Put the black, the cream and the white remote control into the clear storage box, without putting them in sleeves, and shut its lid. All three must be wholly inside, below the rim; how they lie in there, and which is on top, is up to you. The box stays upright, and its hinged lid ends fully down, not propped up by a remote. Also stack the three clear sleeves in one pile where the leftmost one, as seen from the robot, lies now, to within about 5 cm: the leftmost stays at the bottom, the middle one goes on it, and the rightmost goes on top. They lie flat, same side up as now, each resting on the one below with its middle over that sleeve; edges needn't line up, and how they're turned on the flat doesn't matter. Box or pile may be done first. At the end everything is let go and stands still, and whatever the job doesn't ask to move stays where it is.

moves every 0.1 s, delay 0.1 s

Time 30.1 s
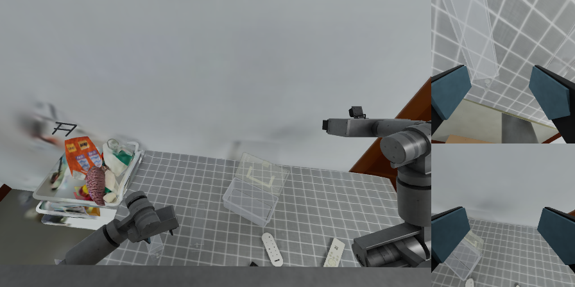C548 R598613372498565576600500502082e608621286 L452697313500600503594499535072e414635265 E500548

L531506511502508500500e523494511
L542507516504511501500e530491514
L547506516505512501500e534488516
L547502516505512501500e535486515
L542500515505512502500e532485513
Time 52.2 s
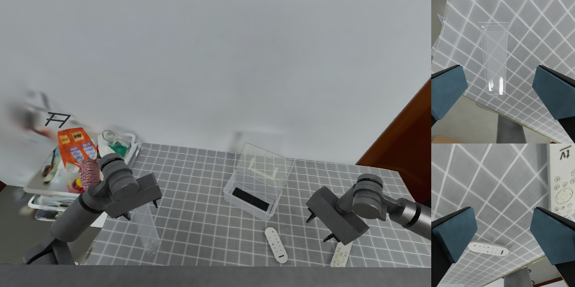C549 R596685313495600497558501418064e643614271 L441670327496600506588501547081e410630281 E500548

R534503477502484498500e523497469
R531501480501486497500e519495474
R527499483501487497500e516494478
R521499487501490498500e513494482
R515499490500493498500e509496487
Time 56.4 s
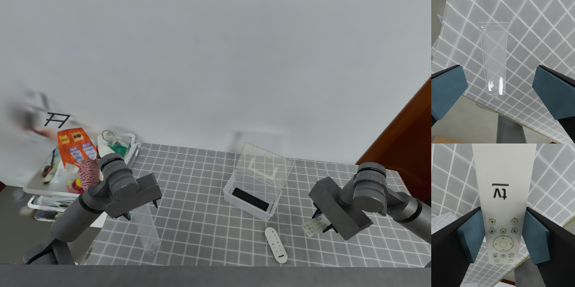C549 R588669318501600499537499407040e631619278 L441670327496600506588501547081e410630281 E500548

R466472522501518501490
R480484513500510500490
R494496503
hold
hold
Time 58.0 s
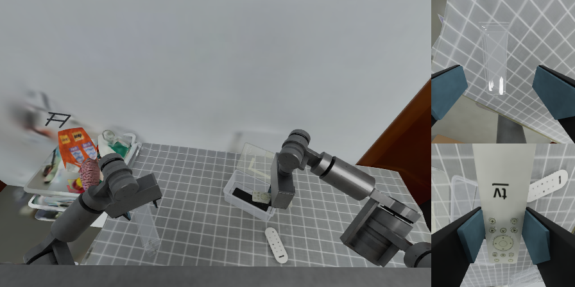C549 R551671338497600494480493402040e598609299 L441670327496600506588501547081e410630281 E500548

R474507521502516498490e468484509
R479504520503514498490e472485507
R484502517503512498490e476487505
R489501513503509498490e482490503
R494500507502505499490e490495501
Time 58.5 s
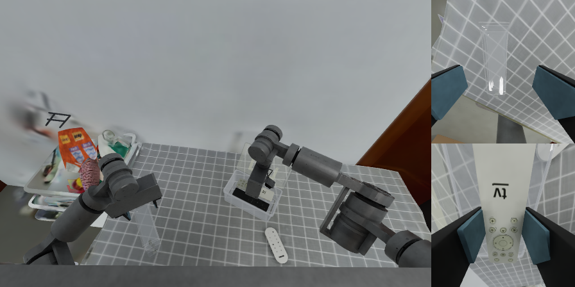C549 R539674349500600499453499412040e583602303 L441670327496600506588501547081e410630281 E500548

R498500503e497498500
hold
hold
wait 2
R501506501
R501512502
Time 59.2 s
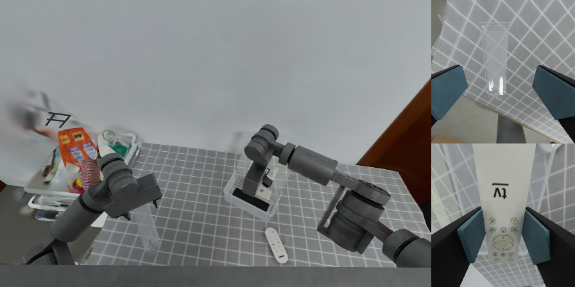C549 R539675351500600500451500413040e581601303 L441670327496600506588501547081e410630281 E500548

R501508501
R500508499
R500513500
R500514499
R500514499
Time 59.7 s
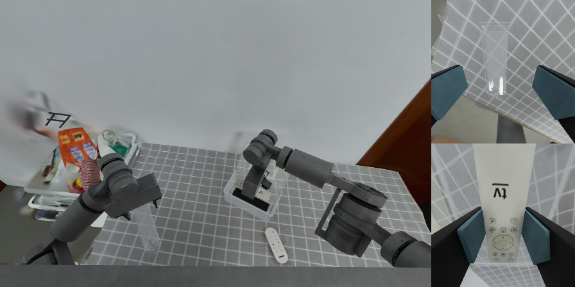C549 R539681351500600500451500413040e579602302 L441670327496600506588501547081e410630281 E500548

R500514500
R500510499
R500510499
R500513500e494497500
R500514499e492496500
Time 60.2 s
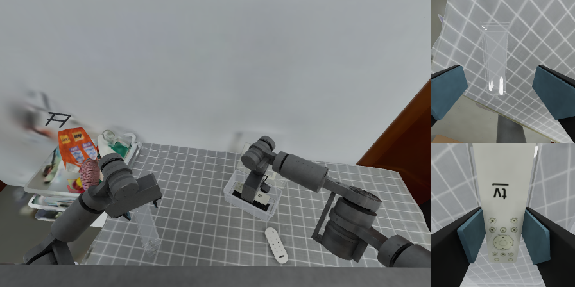C549 R538688350499600500451499413040e576602300 L441670327496600506588501547081e410630281 E500548

R502514501
R501514500
R499510499
R499508499
R500507500
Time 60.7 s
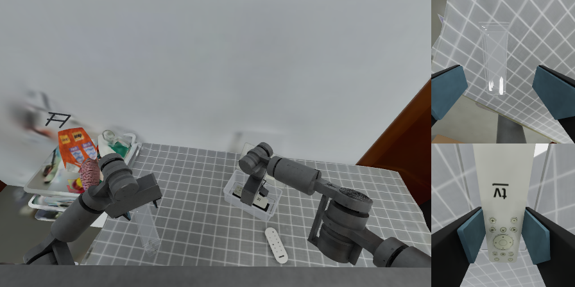C549 R539693351500600500451500413040e570601299 L441670327496600506588501547081e410630281 E500548

R500504500499500500514
R499501499499500500511
Re505501502
Re509503503
R502501501
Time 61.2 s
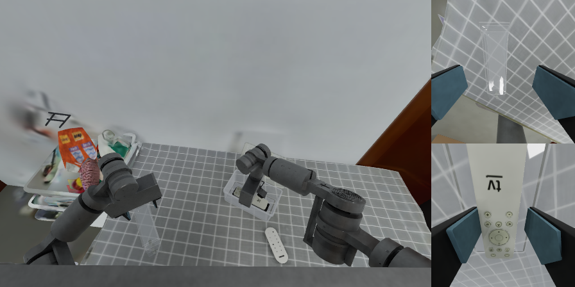C549 R538694350499600499452499413051e569600299 L441670327496600506588501547081e410630281 E500548

hold
R500482499
R500463500
R504459502
R501458500
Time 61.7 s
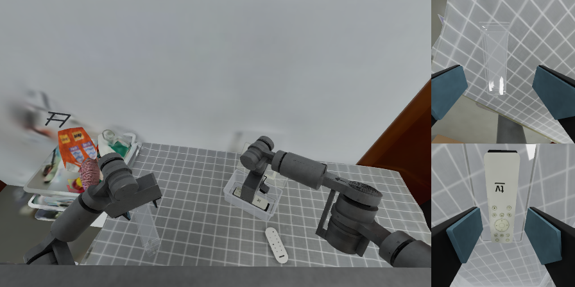C549 R538681350500600499451499413051e580600303 L441669327496600506588501547081e410630281 E500548

R508465485501508500516
R515471469501516500516
R518475464499518500505
R516475464499518500500
R517474463500517500500
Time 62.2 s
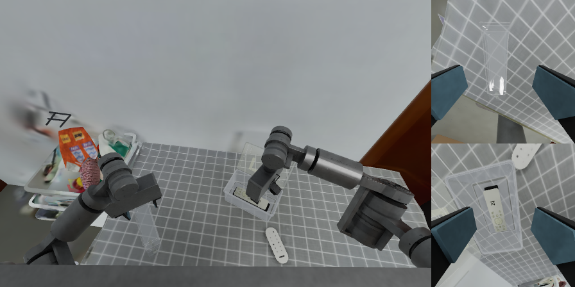C549 R544665339500600500431500427066e594602304 L441669327496600506588501547081e410630281 E500548

R517474462500517500500e514517487
R509487478499509500500e505512490
R501500493
R501501496
R502501496
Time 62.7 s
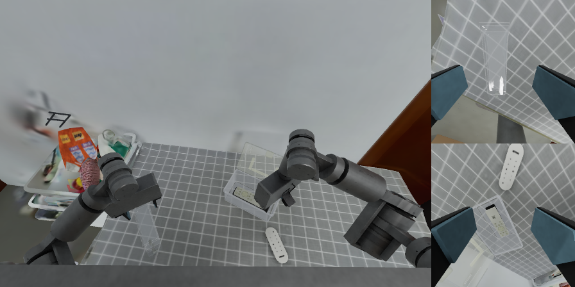C549 R549656328499600500418499442066e600607301 L441669327496600506588501547081e410630281 E500548

R502502497
R501501498
hold
hold
hold
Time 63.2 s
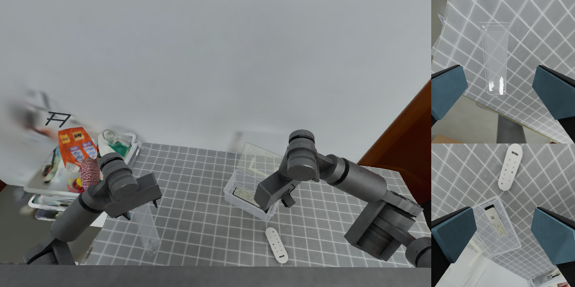C549 R548656327499600500419499441066e601610298 L441669327496600506588501547081e410630281 E500548

hold
R503510496500503500500e503507494
R509533485501511500500e512523480
R516554470500519500500e520536464
R520561457499520499500e524539454
R518554454499517499500e522533454
R512534466499511500500e515520468
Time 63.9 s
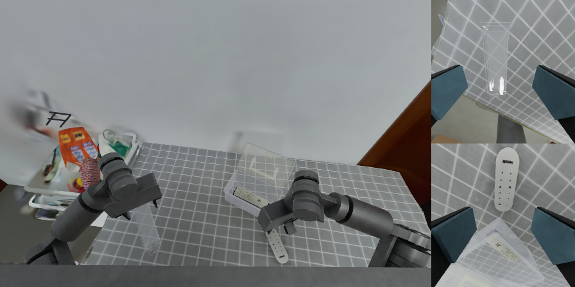C549 R556681311500600501405501469066e608621285 L441669327496600506588501547081e410630281 E500548

R505513485499504500500e507508487
R502503497
hold
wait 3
R499506501
R499512501
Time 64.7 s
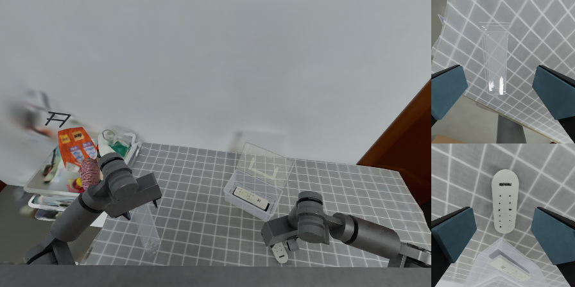C549 R557685308500600500404500473066e611625278 L441669327496600506588501547081e410630281 E500548

R499514500500499500500
R499514499
R500514499
R500511500499499500500
R500511500
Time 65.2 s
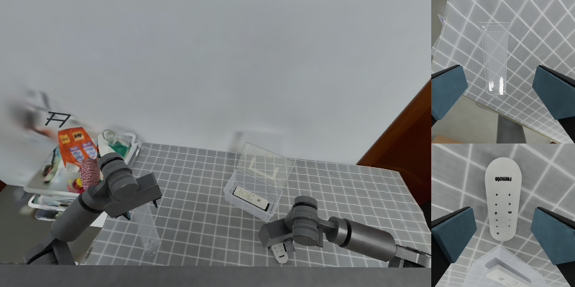C549 R557692308500600500404500472066e611626277 L441669327496600506588501547081e410630281 E500548

R500513500
R500508499
R500505499
R500506500
R500506500
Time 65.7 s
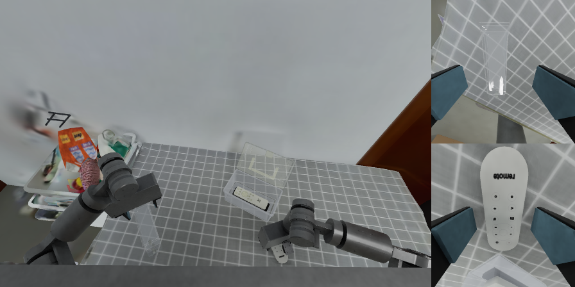C549 R557696308500600500404500472066e611627276 L441669327496600506588501547081e410630281 E500548

R500506500
R500505500
R500504499
R500502500500500500468
R500501500500500500468
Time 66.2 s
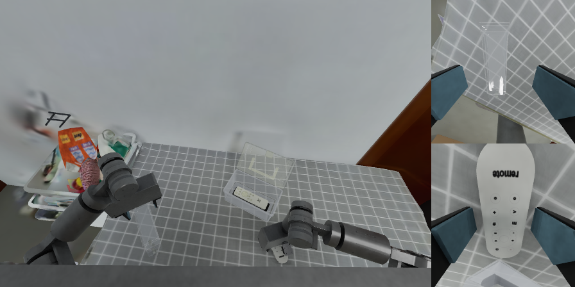C549 R557698308500600500404500472051e611627276 L441669327496600506588501547081e410630281 E500548

R500500500500500500483
R500500500500500500492
R500501500500500500493
R500501500500500500493
R500485500
R500470500
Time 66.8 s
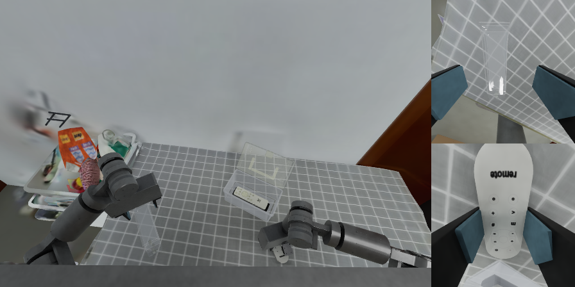C549 R557697308500600499404500471042e611627276 L441669327496600506588501547081e410630281 E500548

R499467501
R499467501
R499467501
R499466501
R499481502
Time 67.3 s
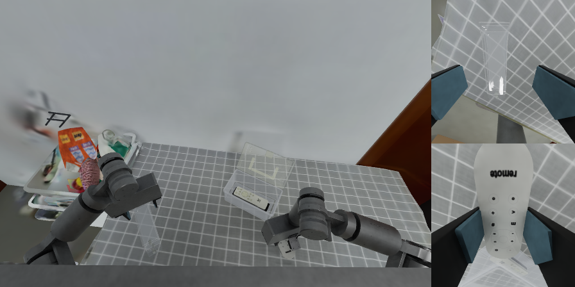C549 R557677307500600499404500471042e611624281 L441669327496600506588501547081e410630281 E500548

R499497502
hold
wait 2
R499500502501499500490e498500501
R496498509501496499490e495498505
R494496517501492499490e490494512
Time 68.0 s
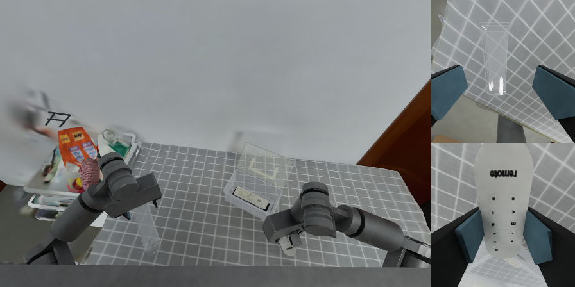C549 R556676309501600500405501469042e609622284 L441669327496600506588501547081e410630281 E500548

R491493525502489499490e487491516
R488490531502487498490e483488519
R486487536502486498490e480484521
R485484538503484499490e479482522
R485481539503483498490e478479522
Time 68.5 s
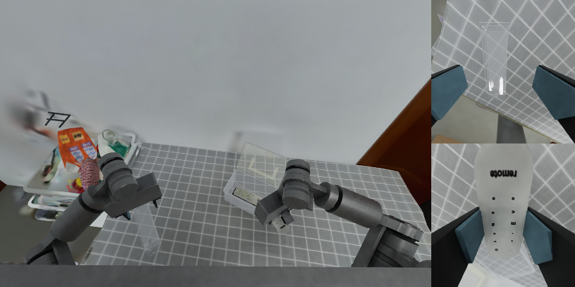C549 R551671324503600504415505447042e601616292 L441669327496600506588501547081e410630281 E500548

R484478537502482497490e476477522
R483477534502482498490e476476520
R484477531502484498490e478477516
R486477528501485498490e479477514
R488479523501487498490e482479512
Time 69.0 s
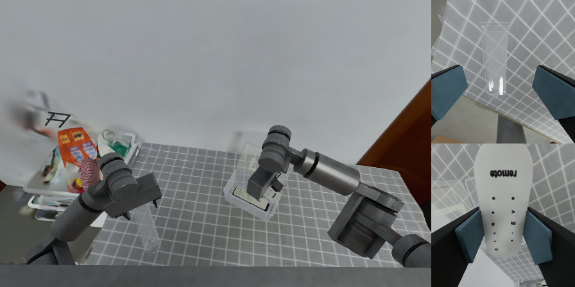C549 R543659343505600508438510422042e589604302 L441669327496600506588501547081e410630281 E500548

R490482518501489498490e486483509
R493487513501492499490e490488506
R496493507501496500490e495494503
R498498502e498498501
hold
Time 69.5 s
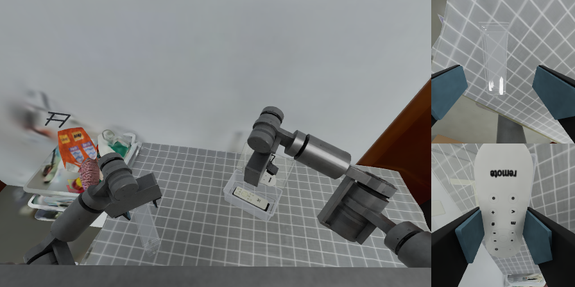C549 R539652350506599510451512414042e583597306 L441669327496600506588501547081e410630281 E500548

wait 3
R500506501
R499512501498501501490
R499514501
R499514501498501501490
R499514500
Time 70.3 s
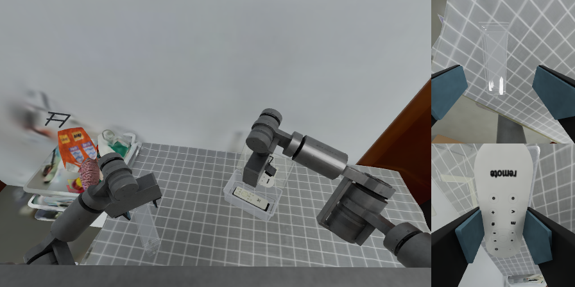C549 R539657351504600508449509414042e582598305 L441669327496600506588501547081e410630281 E500548

R500510500
R500510500498501500490
R499513501498501501490
R499514501498501501490
R500515501498502501490
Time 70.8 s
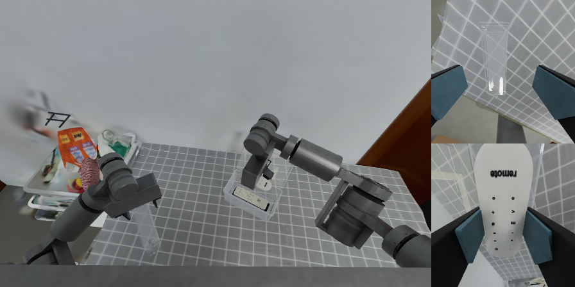C549 R538664352503600505448506415042e581599305 L441669327496600506588501547081e410630281 E500548

R499514501
R499510500499500501490
R499510500498501501490
R499513501
R499514501498501501490
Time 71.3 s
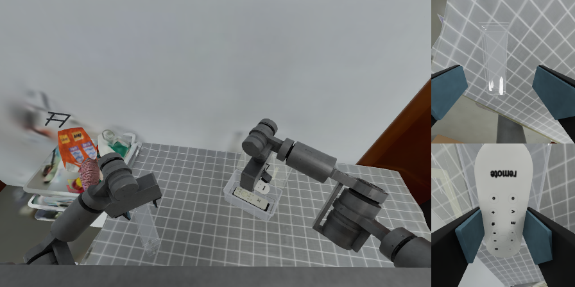C549 R538670353501600503446503416042e579599304 L441669327496600506588501547081e410630281 E500548

R499514501e497496501
R499514501498501501490e496496501
R501510501
R500510500
R500513500
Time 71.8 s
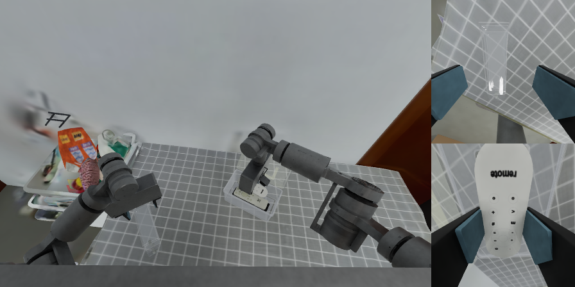C549 R537677353500600500445500417042e576598303 L441669327496600506588501547081e410630281 E500548

R500514499
R500514499
R500510499
R500509499
R500513500
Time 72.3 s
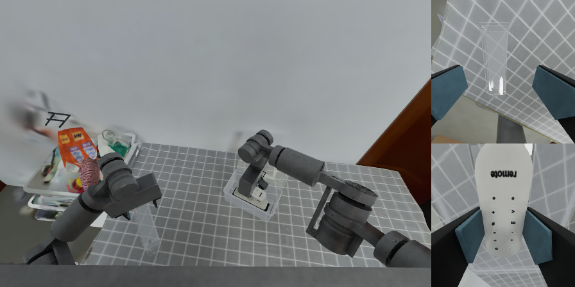C549 R537683353500600500445500417042e572599301 L441669327496600506588501547081e410630281 E500548

R500514500
R500514499
R499509499
R500506499
R500507500
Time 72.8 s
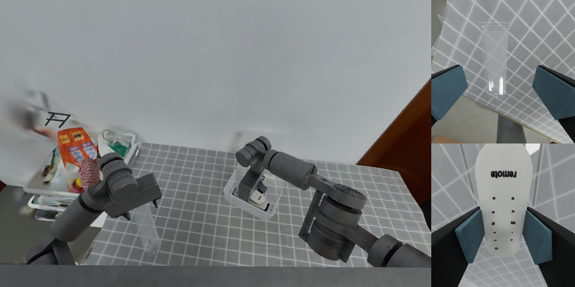C549 R537689353499600500445500417042e566598300 L441669327496600506588501547081e410630282 E500548

R501504500500500499514
R500503501500500500511e497498500
Re494494500
R502499501 L500498499
L500498499
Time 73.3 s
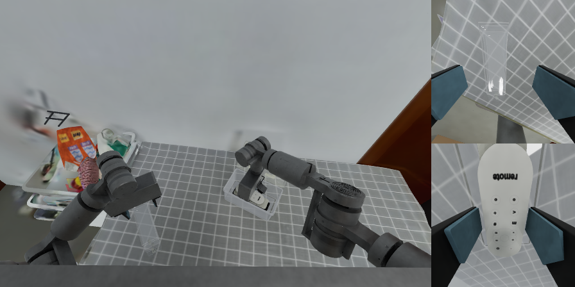C548 R534688346499600500445499416053e565596294 L439667320496600506588500547081e408629275 E500548

Re496498498
R500486500e520500508
R498468499
R503466503
R502466502
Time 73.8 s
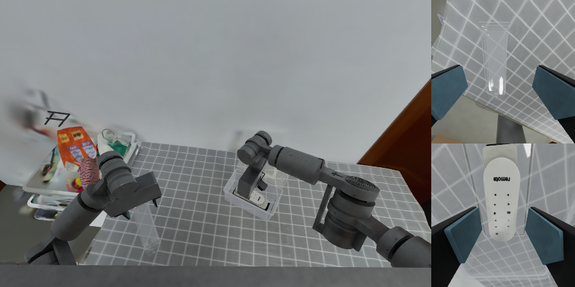C548 R534678346500600499445499416053e577596298 L440667320496600506588500547081e408629275 E500548

R515465505503500505460
R529464510506500509460
R538465512507501509472
R536465510507501510489e555511493
R536465510507501510500e547511489
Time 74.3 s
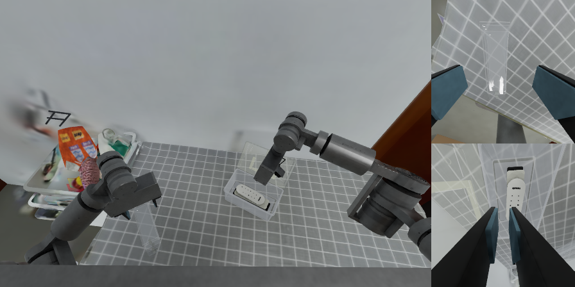C548 R546660350487599508445500416010e600596301 L440667320496600506588500547081e408629275 E500548

R533465509506500510500
R534465509506500509500
R535464510507501510500
R521480506504500505500
R507497501e501504497
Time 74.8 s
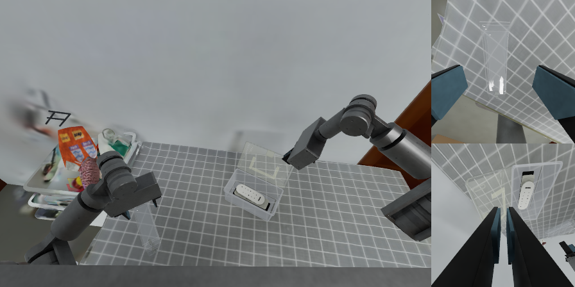C548 R564642355470593520444500417006e621598296 L440667320496600506588500547081e408629275 E500548

Re496505498
hold
hold
hold
R504501501500500501500e503502497
R515506505501498504500e509507491
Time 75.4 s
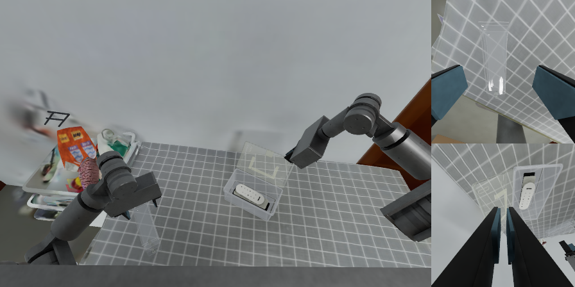C548 R564642355470593520446500416006e623599294 L440667320496600506588500547081e408629275 E500548

R529511509502496507500e517512485
R539515510503497507500e520513481
R543516509504497507500e520512479
R539514506504498505500e517510482
R526509503503500503500e511506488
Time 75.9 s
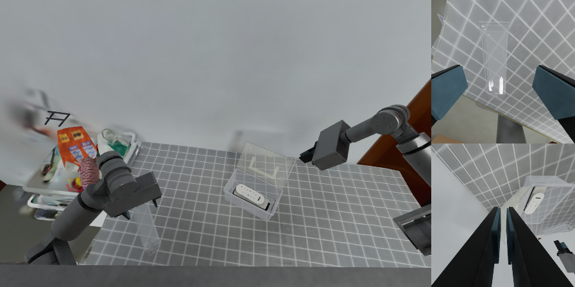C548 R583649360457587524452500412006e630604286 L440667320496600506588500547081e408629275 E500548

R510503501e504502495
R503500500
hold
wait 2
R499506500
R498512501
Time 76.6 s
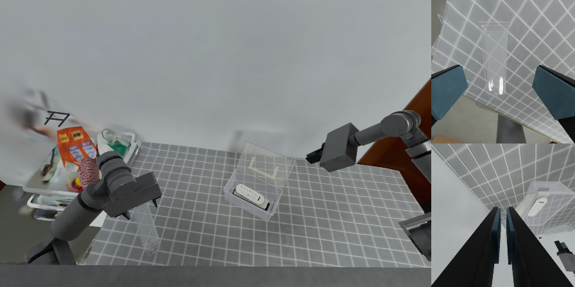C548 R586651360456586525451500413006e632606284 L439667320496600506588500547081e408629275 E500548

R498514500
R498513500
R498513501
R498513501
R498513500
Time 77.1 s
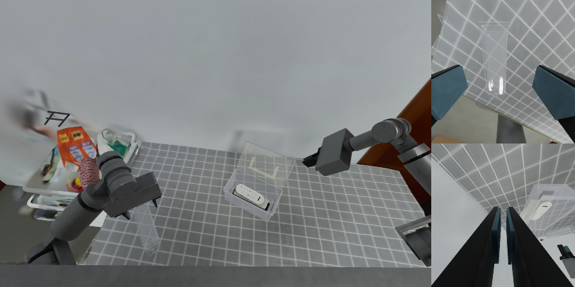C548 R585658361456586525451500413006e630608283 L439667320496600506588500547081e408629275 E500548

R496512501
R493511503
R493511503
R494510502
R493510502
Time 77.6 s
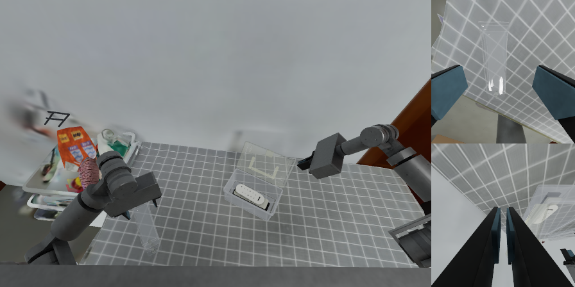C548 R582664363456586525451500413006e627610283 L439667320496600506588500547081e408629275 E500548

R492510502
R493510502
R494510503
R493506502
R492503500
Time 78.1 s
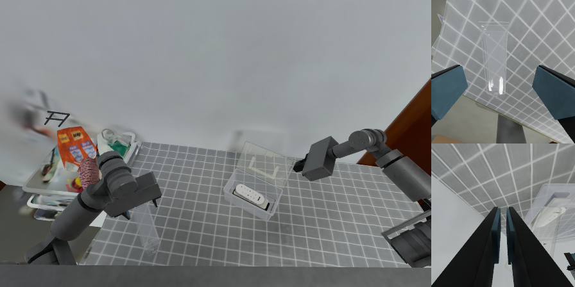C548 R579669364456586525451500413006e624611284 L439667320496600506588500547081e408629275 E500548

R492494496
R491487492
R488484490
R486483487
R488488488
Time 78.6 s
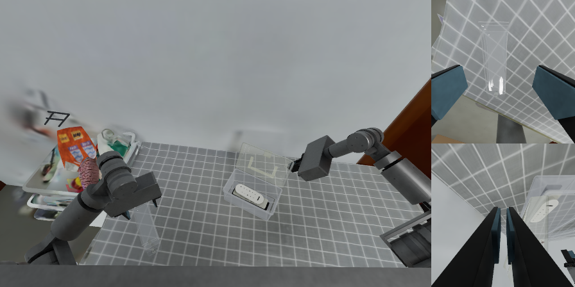C548 R572663360456586525451500413006e624613283 L439667320496600506588500547081e408629275 E500548

R491494490
R492495490
R492495490
R493496492
R494496492
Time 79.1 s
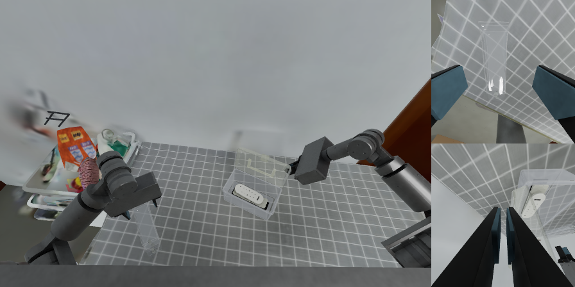C548 R567661355456586525451500413006e624614280 L439667320496600506588500547081e408629275 E500548

R494495490
R495496490
R495497490
R494498488
R494498489
